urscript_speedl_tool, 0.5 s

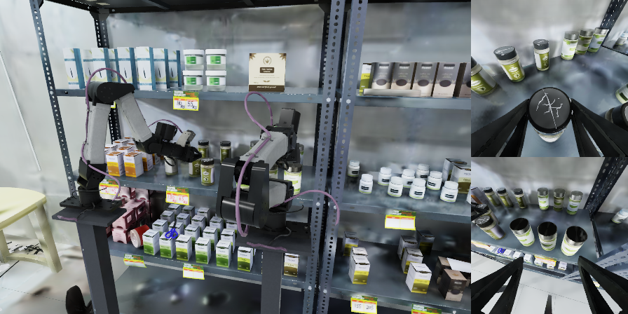R 142 298 929, 1 48 88, 100 0 -1, 80. L -179 377 1201, 64 36 68, 72 0 -69, 56. Camera 477, 0 31 95, 100 0 0

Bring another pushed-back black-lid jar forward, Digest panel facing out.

speedl(in_tool([0.000, 0.000, 0.000, 0.00, 0.00, 0.00]), a=5) # right
rq_move(26) # right
speedl(in_tool([-0.029, 0.031, -0.079, -0.66, -0.04, 0.18]), a=5) # left
rq_move(135) # left
